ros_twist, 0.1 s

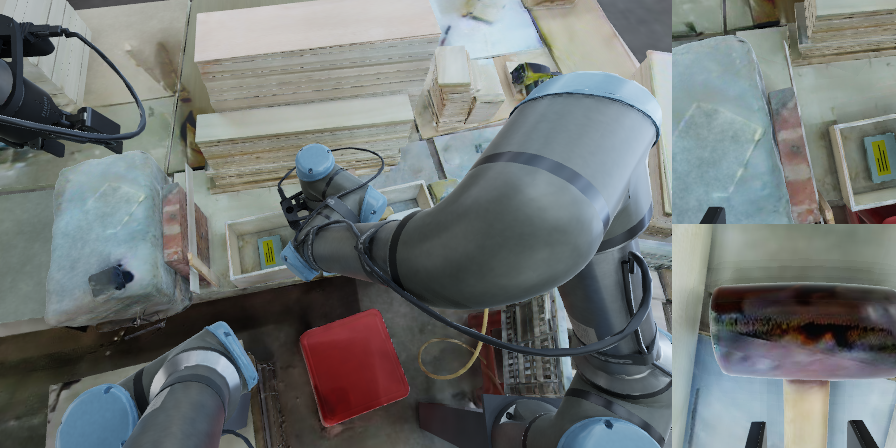R 461 79 74, -1 0 -100, 89 46 0, 44. L 387 418 500, 26 2 -96, 10 -99 0, 87. Camera 72 4 938, 42 5 -90, 6 -100 -3

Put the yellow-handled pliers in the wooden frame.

right_twist: {linear: {x: 0.000, y: 0.002, z: 0.045}, angular: {x: 0.00, y: 0.00, z: 0.00}}
right_gripper: {position: 0.046}
left_twist: {linear: {x: 0.000, y: 0.000, z: 0.000}, angular: {x: 0.00, y: 0.00, z: 0.00}}
left_gripper: {position: 0.088}
